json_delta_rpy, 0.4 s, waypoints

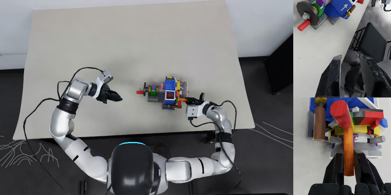R 311 -224 109, 57 60 -56, 74 -7 67, 11. L 289 78 221, -6 -78 -63, -71 -41 57, 23. Camera -10 -36 1051, 34 0 -94, -1 -100 -1

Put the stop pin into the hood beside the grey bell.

{"right": {"position": {"x": 0.1, "y": 4.9, "z": 0.1}, "rotation": {"roll": -0.2, "pitch": 0.1, "yaw": -0.1}, "grip": 0.00}, "left": {"position": {"x": -0.1, "y": 0.0, "z": -0.2}, "grip": 0.29}}
